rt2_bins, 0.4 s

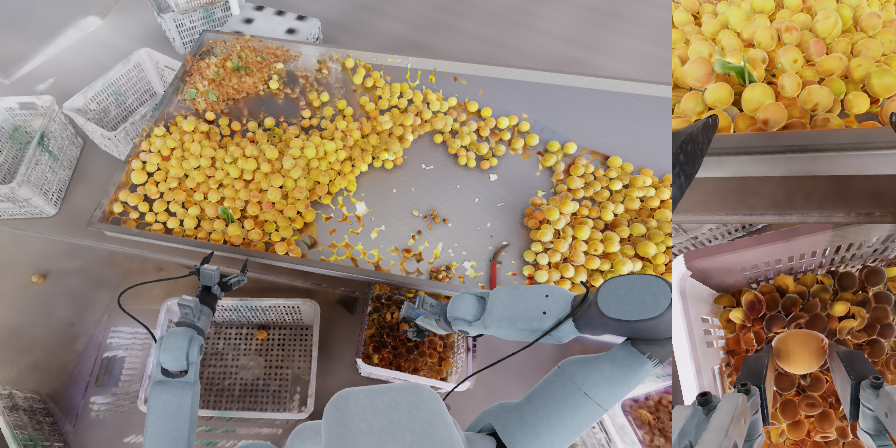R 333 -160 356, 16 34 -93, 91 -42 0, 34. L 539 323 522, 92 -27 -29, -29 -96 -2, 101. Camera 54 55 1492, 50 -3 -87, -9 -100 -1

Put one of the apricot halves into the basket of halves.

0 128 128 110 128 128 128 186 128 128 128 128 128 128 0
